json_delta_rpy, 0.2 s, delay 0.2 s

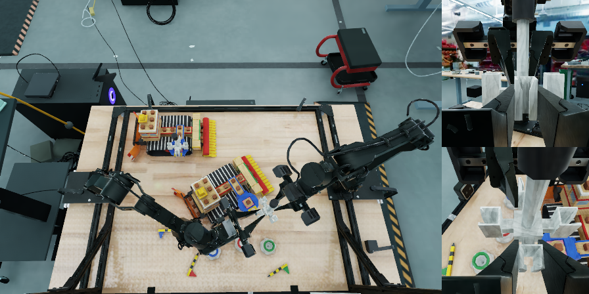R -127 -149 248, -31 66 -68, 90 43 1, 16. L -151 -99 245, 42 -88 22, -90 -43 -1, 16. Camera -304 19 1016, 43 -1 -90, -1 -100 0

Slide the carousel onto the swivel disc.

{"right": {"grip": 0.00}, "left": {"grip": 0.43}}
